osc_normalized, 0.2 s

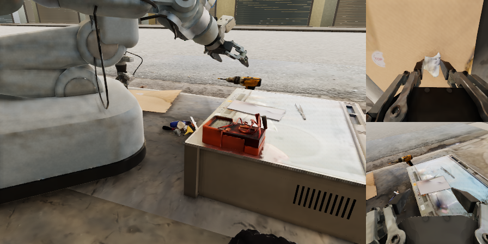R 298 -323 372, 78 24 -59, 28 -96 -2, 101. L 129 555 54, 0 -1 -100, -82 -58 0, 38. Camera -196 -961 512, 40 82 -40, 90 -44 0

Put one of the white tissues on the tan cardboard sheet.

[0.000, 0.000, 0.000, 0.000, 0.000, 0.000, -1.00, -0.005, 0.007, -0.090, 0.000, 0.000, 0.000, 0.32]
